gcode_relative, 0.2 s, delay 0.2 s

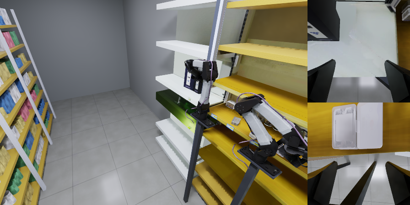R 135 -293 46, 77 11 -63, -6 -97 -24, 86. L 190 504 220, 83 -2 -55, 0 -100 4, 87. Camera -804 -465 719, 39 78 -49, 89 -45 0

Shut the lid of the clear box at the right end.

T1 G91 G1 X-0.1 Y0.1 Z0.3 A0.0 B0.2 C-0.2 S86.7
